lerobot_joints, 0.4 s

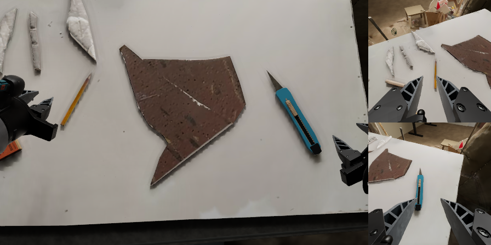R joints 21 28 -67 -123 47 16 5, 273 -291 96, 59 30 -75, 44 -90 -1, 47. L joints 63 -5 -18 -124 -79 19 22, 329 237 98, 52 -23 -83, -39 -92 0, 27. Camera 152 -2 854, 18 -1 -98, 0 -100 1
{"right_j1.pos": 20.6, "right_j2.pos": 28.5, "right_j3.pos": -66.6, "right_j4.pos": -122.5, "right_j5.pos": 47.5, "right_j6.pos": 16.4, "right_j7.pos": 4.7, "right_grip.pos": 60, "left_j1.pos": 63.2, "left_j2.pos": -5.3, "left_j3.pos": -18.1, "left_j4.pos": -124.2, "left_j5.pos": -78.6, "left_j6.pos": 19.0, "left_j7.pos": 22.1, "left_grip.pos": 34}

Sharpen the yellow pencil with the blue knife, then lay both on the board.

{"right_j1.pos": 29.6, "right_j2.pos": 23.7, "right_j3.pos": -77.7, "right_j4.pos": -121.0, "right_j5.pos": 49.5, "right_j6.pos": 17.9, "right_j7.pos": -0.7, "right_grip.pos": 59, "left_j1.pos": 64.8, "left_j2.pos": -8.8, "left_j3.pos": -16.4, "left_j4.pos": -121.6, "left_j5.pos": -75.0, "left_j6.pos": 17.3, "left_j7.pos": 22.3, "left_grip.pos": 33}
